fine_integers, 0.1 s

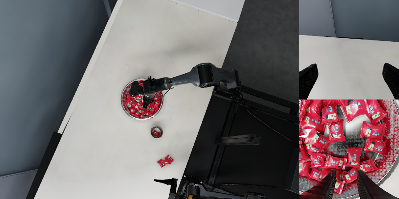R 369 -88 67, -2 -1 -100, 4 -100 1, 32. L 190 335 339, 92 12 -37, 13 -99 0, 100. Camera 282 164 1463, 6 -16 -98, -93 -35 0
36929,-8773,6705,31278,596,-348,3223,19018,33469,33917,-25353,-1588,-17160,9980

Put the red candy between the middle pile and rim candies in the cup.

37147,-9466,5968,31228,464,-469,3116,19008,33482,33929,-25338,-1586,-17168,9980
